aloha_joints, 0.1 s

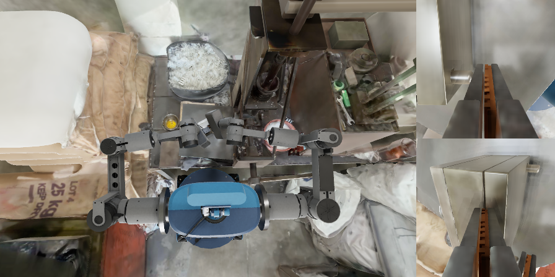R joints 11 88 -83 -94 -70 -35, 402 -4 201, 29 33 -90, -81 -41 -42, 0. L joints -17 90 -81 -102 80 -22, 346 34 179, 11 -20 -97, -86 -51 1, 0. Camera 17 27 1223, 30 -2 -96, -3 -100 1
[-0.292, 1.571, -1.419, -1.781, 1.401, -0.391, 0.00, 0.184, 1.535, -1.449, -1.646, -1.213, -0.620, 0.00]

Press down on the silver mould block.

[-0.290, 1.565, -1.418, -1.775, 1.402, -0.390, 0.00, 0.183, 1.539, -1.442, -1.635, -1.221, -0.623, 0.00]
